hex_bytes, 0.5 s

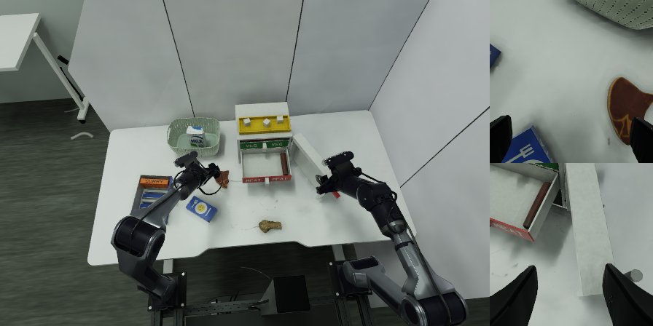R 242 806 396, -28 74 61, 91 0 42, 51. L -185 931 447, -12 92 38, 89 -7 45, 92. Camera 1038, -2 88 48, 100 2 0

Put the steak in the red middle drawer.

800800800800800800802706A8776E6EF955B89122
